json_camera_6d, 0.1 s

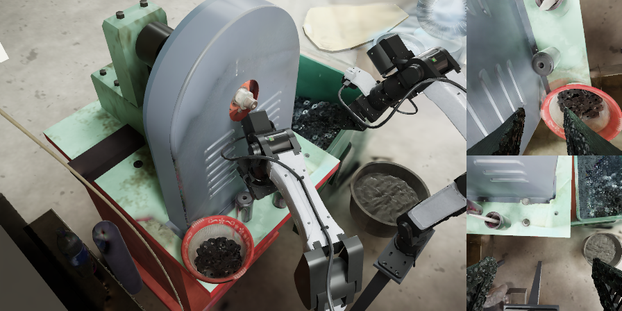R 309 -102 990, -34 32 88, 67 -57 47, 94. L 48 74 949, -13 37 92, 45 85 -28, 40. Camera 1006, 0 -63 -78
{"right": {"position": [0.309, -0.102, 0.990], "rotation": [-0.657, -0.754, 0.021, 0.671, -0.571, 0.473], "gripper": 0.094}, "left": {"position": [0.048, 0.074, 0.949], "rotation": [0.883, -0.375, 0.281, 0.449, 0.849, -0.278], "gripper": 0.040}}

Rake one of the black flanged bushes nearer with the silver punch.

{"right": {"position": [0.309, -0.102, 0.990], "rotation": [-0.657, -0.754, 0.021, 0.671, -0.571, 0.473], "gripper": 0.094}, "left": {"position": [0.086, 0.055, 1.009], "rotation": [0.991, 0.014, 0.129, 0.039, 0.916, -0.399], "gripper": 0.040}}
